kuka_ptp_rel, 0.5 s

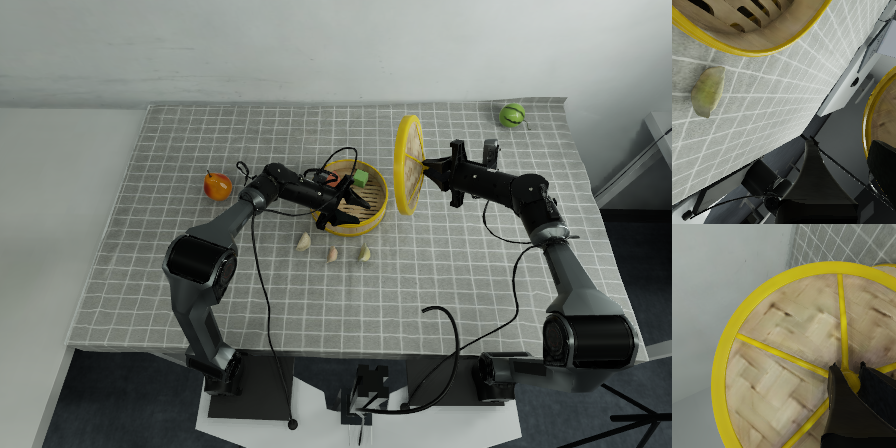R joints 1 82 -64 67 44 21, 386 -147 275, 61 66 -44, -46 -16 -87, 15. L joints -18 105 -75 -66 62 -12, 330 -1 170, -2 -85 -53, 45 -48 75, 39. Camera -114 32 942, 47 2 -88, 3 -100 -1

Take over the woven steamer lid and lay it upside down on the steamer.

R: PTP_REL {A1 0.17, A2 -1.84, A3 0.75, A4 9.47, A5 0.11, A6 8.07}
R: GRIP(0.0)
L: PTP_REL {A1 1.63, A2 0.85, A3 -0.90, A4 -15.12, A5 1.73, A6 0.82}
L: GRIP(39.8)
